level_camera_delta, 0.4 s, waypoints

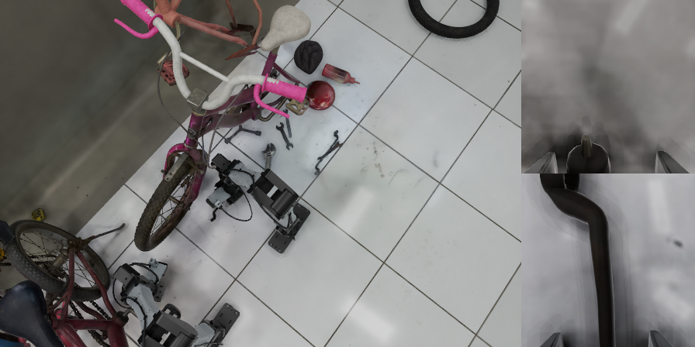R -161 1405 227, -34 86 -39, -74 1 67, 40. L -412 1405 -111, -5 99 -12, 97 2 -24, 46. Camera 1420, -1 97 23, 100 1 0

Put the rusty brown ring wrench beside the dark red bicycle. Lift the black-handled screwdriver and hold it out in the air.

R499499502501499499460 L491495505502501503456
